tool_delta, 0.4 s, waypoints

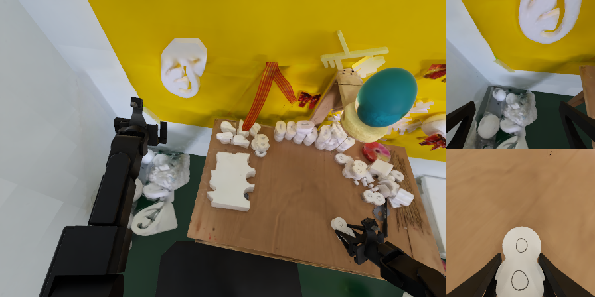R 399 702 91, -32 69 66, 91 2 42, 42. L -246 518 390, -8 54 84, 99 15 0, 99. Base. Camera 735, 0 87 50, 100 0 0

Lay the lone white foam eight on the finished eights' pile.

R562517512485497512495 B500500500
